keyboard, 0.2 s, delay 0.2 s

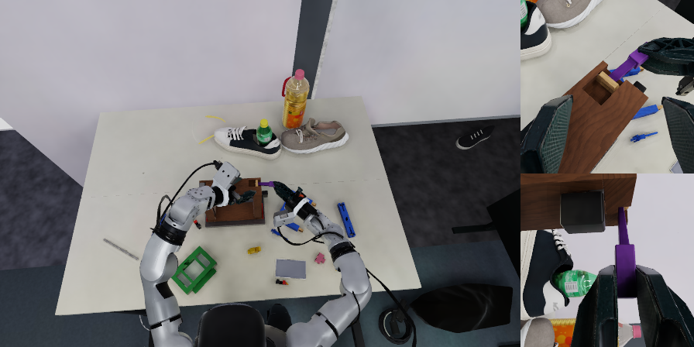R 52 815 396, -71 0 70, 3 -100 2, 12. L -37 772 372, 68 53 51, 67 -16 -72, 59. Camera 1035, 0 88 47, 100 -1 0

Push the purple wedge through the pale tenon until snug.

R> a1 w1 q1 x12
